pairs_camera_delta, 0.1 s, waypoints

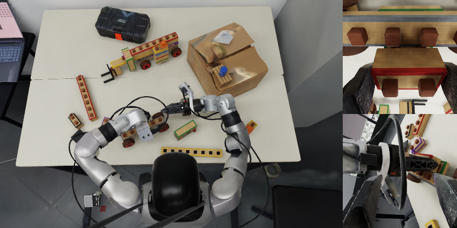R -21 -19 914, -96 11 25, 23 -20 95, 57. L -130 26 1003, -8 10 99, -91 40 -11, 63. Camera 1034, -1 -32 -95

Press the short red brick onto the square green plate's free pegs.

R: position x=+1 y=-1 z=+0 rotation rx=+0.4 ry=+0.3 rz=+0.6 grip=+1 | L: position x=-1 y=+4 z=+9 rotation rx=+0.1 ry=-0.6 rz=+0.5 grip=-40
